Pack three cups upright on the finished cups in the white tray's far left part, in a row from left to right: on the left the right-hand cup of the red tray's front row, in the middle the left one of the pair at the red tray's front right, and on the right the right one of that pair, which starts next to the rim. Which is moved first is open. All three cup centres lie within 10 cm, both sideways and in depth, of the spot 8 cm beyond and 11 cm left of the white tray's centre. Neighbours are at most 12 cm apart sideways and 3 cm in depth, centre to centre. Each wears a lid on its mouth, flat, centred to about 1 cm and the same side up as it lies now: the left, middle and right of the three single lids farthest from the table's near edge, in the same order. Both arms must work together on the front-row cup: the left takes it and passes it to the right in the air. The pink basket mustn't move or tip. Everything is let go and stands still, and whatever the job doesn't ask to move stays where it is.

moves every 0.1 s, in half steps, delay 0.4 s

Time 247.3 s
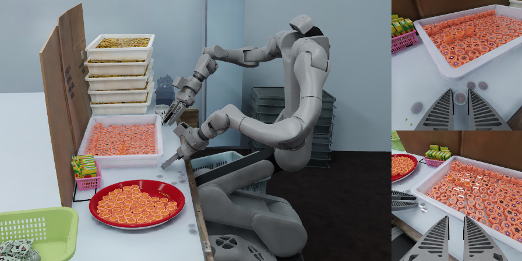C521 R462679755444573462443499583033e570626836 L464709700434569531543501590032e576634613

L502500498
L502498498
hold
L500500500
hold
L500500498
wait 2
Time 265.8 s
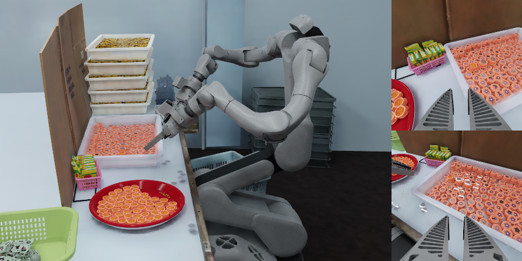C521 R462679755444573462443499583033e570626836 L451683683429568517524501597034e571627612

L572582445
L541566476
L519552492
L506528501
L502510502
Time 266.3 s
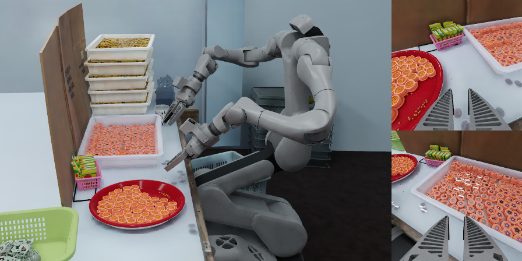C521 R462679755444573462443499583033e570626836 L471697662428568514519501598034e595621599

hold
hold
hold
hold
hold
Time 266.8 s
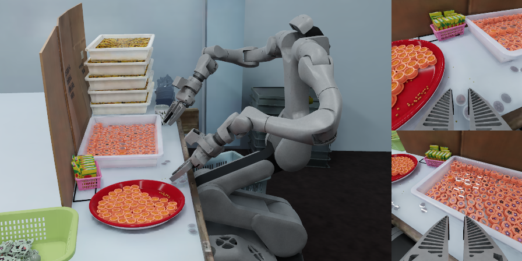C521 R462679755444573462443499583033e570626836 L474704661429569514519501598034e599621599

L500510500
L502520502
L502522502
L500516502
L500510500
L500508500
L500506500
L500504500
hold
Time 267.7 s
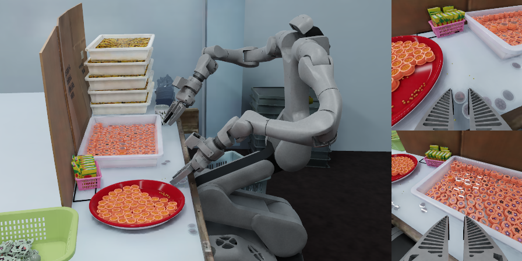C521 R462679755444573462443499583033e570626836 L474708661429569514519501598034e599622600

hold
L502502500500500500495
L502502500500500500495
L502502500500500500495
L502502500500500498495
L502502500500500498495
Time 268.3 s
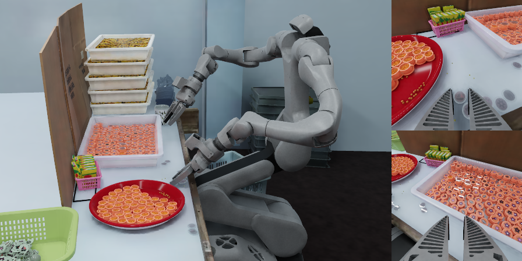C521 R462679755444573462443499583033e570626836 L474709661429569514519501598032e599623600

hold
hold
hold
hold
hold
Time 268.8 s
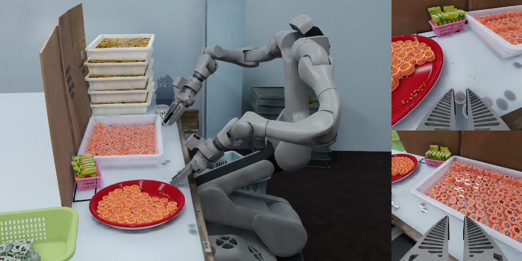C521 R462679755444573462443499583033e570626836 L474709661429569513519501598026e598622600

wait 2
L502476500500500500493
L502452500500500500493
L470424521498502502493
L443416543
L407412567499504506504
L390420577501504508500
L385426583501504506490
L383426585501504506490
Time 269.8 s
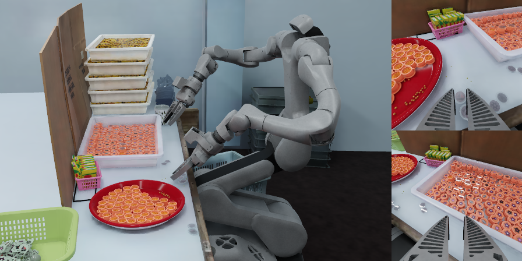C521 R462679755444573462443499583033e570626836 L472700666431571514520500598026e592623602

L383440589501504506504
L383452589501504506500
L383464587501502506500
L383472589502502504500
L385484589502504504500
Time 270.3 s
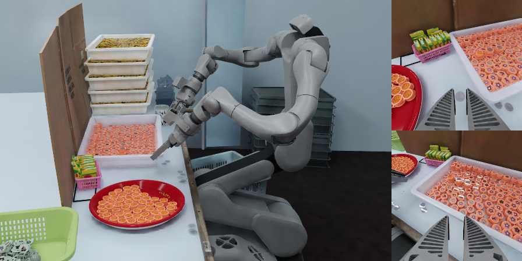C521 R462679755444573462443499583033e570626836 L448688686432571517525500597026e566627615

L387488585501504506500
L407498565
L427504551
L457514528
L477518512
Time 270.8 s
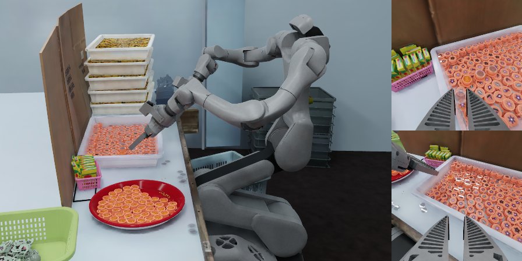C521 R462679755444573462443499583033e570626836 L423689707432571520529501596026e545622634

L486518501
L490516497
L492510497
L492506497
L492500497
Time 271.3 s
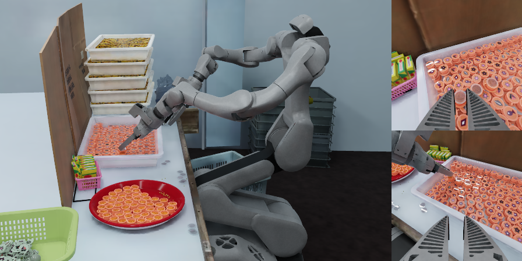C521 R462679755444573462443499583033e570626836 L415694714431570520529501596026e537617644

L492496497
L494494497
L494494497
L494494497
L494494497
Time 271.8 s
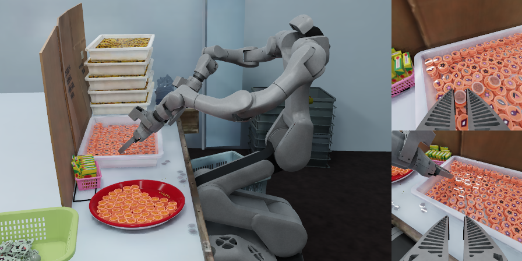C521 R462679755444573462443499583033e570626836 L415697715431570520529500596026e537618645

L496496498
L496496498
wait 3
L498500500500502500514
L500500500500502500510
L500500498500500500507
hold
hold
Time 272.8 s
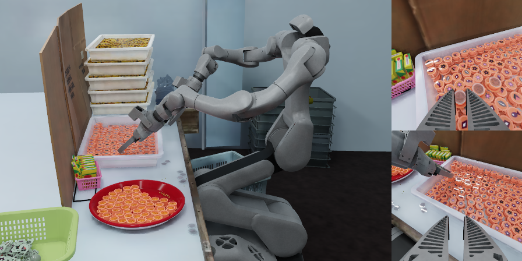C521 R462679755444573462443499583033e570626836 L414696714431569521529501596027e537618645

hold
L502472502
L502442502
L541422488500506500500
L583420474500512500500
L619450458496516500500
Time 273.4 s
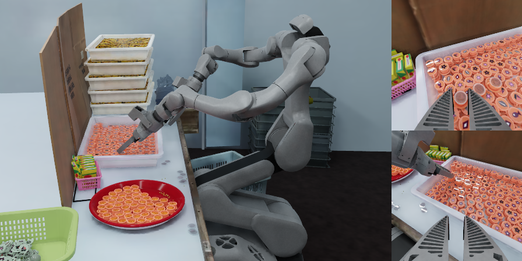C521 R462679755444573462443499583033e570626836 L414694714431569520529500596033e539618642

L634476451496518498500
L613494459496514498500
L582500464496510498500
L546504482498506498500e524488464
L517506490e508486481
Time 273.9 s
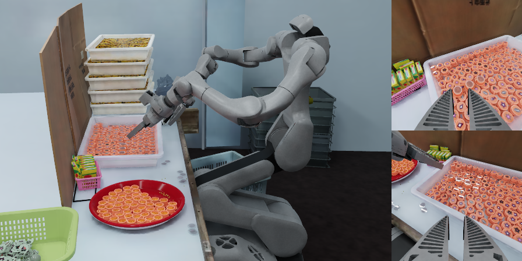C521 R462679755444573462443499583033e570626836 L434676709432568528538499592033e546620629

L499500494
L496496498
hold
hold
hold
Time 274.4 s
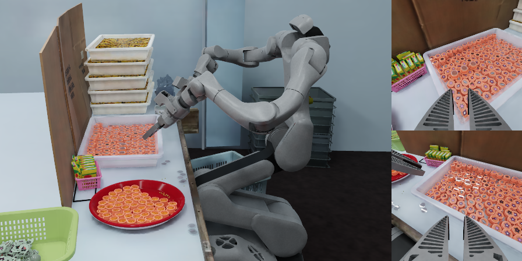C521 R462679755444573462443499583033e570626836 L444676705435569530542500591033e554620619

hold
hold
hold
hold
hold
